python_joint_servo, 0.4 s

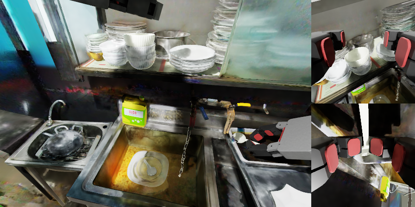R joints 131 -42 70 98 62 -79 -32, 646 -483 272, 57 29 -77, -72 63 -29, 2. L joints -44 73 -23 -101 -70 78 -53, 618 54 863, 84 -51 -21, -55 -79 -28, 106. Torso joints 570. Base. Head 0 35. Camera 131 0 876, 81 1 -58, 1 -100 0
right.servo_j([2.280, -0.739, 1.222, 1.702, 1.086, -1.380, -0.560])
right.gripper.move(0.002)
left.servo_j([-0.770, 1.268, -0.404, -1.766, -1.224, 1.354, -0.921])
left.gripper.move(0.106)
torso.move(0.570)
base.move(0.000, 0.000, 0.000)
head.move(0.000, 0.618)

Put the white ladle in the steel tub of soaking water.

right.servo_j([2.225, -0.756, 1.225, 1.682, 1.054, -1.327, -0.584])
right.gripper.move(0.000)
head.move(0.000, 0.617)
